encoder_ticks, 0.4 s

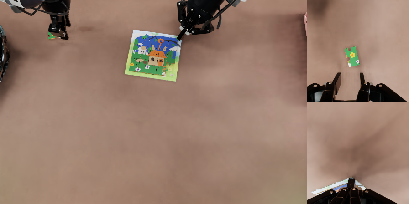R joints 12 47 19 -96 27 131 50, 501 -104 18, -35 44 -83, -69 -72 -10, 0. L joints -56 32 25 -116 -20 139 -105, 498 233 37, -7 4 -100, 100 -5 -7, 39. Camera -4 -24 866, 33 0 -94, 3 -100 1
2190,2580,2263,959,2359,3536,2618,0,1411,2408,2330,729,1820,3626,849,39

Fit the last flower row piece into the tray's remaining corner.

2190,2580,2263,959,2359,3536,2618,0,1440,2393,2341,687,1758,3649,790,39
